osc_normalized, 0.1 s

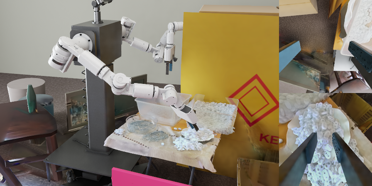R 633 -82 78, 38 42 -82, 77 -64 3, 28. L 339 429 246, -1 0 -100, 3 -100 0, 94. Camera 906 -1739 890, -32 88 -34, 94 34 0

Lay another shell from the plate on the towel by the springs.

[0.000, 0.000, 0.000, 0.000, 0.000, 0.000, 0.40, 0.000, 0.000, 0.000, 0.000, 0.000, 0.000, -1.00]
